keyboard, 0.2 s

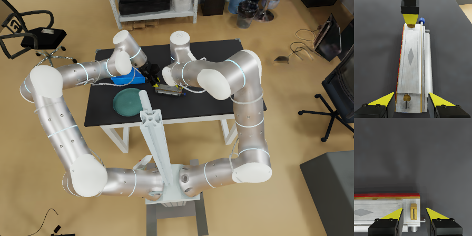R 8 963 770, 0 100 0, 98 0 -19, 27. L -152 957 799, 41 91 -8, -16 -1 -99, 39. Camera 1036, -2 88 48, 100 2 0

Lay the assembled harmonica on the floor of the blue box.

R> f1 L> f1
